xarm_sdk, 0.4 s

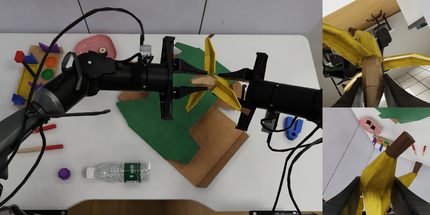R 292 -140 283, 45 75 -48, -88 26 -40, 37. L 279 -85 331, 10 -95 -29, 92 -2 38, 26. Camera -5 2 856, 39 -1 -92, 0 -100 1
right.set_servo_cartesian([291.6, -140.4, 282.9, -140.1, 51.0, -73.6])
right.set_gripper_position(294)
left.set_servo_cartesian([278.5, -84.5, 330.5, 127.6, 61.3, 39.9])
left.set_gripper_position(211)

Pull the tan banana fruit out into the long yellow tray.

right.set_servo_cartesian([292.6, -141.9, 283.0, -140.2, 50.9, -74.1])
right.set_gripper_position(0)
left.set_servo_cartesian([268.5, -43.8, 368.9, 126.3, 61.5, 39.1])
left.set_gripper_position(0)
